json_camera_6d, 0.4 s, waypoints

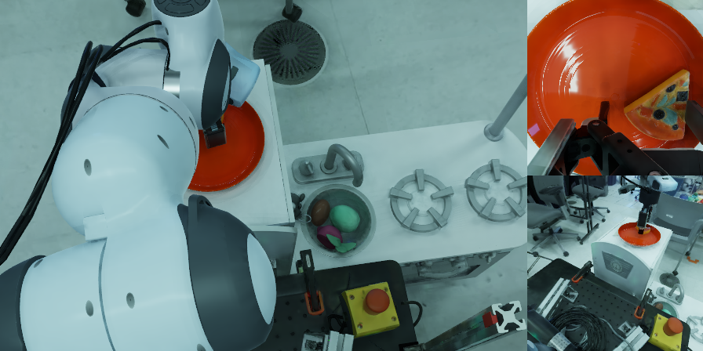R -93 -90 1144, 1 36 93, -33 -88 35, 73. Camera 1068, 0 -34 -94
{"arm": {"position": [-0.093, -0.090, 1.144], "rotation": [-0.944, 0.309, -0.114, -0.329, -0.879, 0.346], "gripper": 0.073}}

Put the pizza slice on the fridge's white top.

{"arm": {"position": [-0.090, -0.091, 1.152], "rotation": [-0.935, 0.333, -0.118, -0.353, -0.879, 0.321], "gripper": 0.073}}
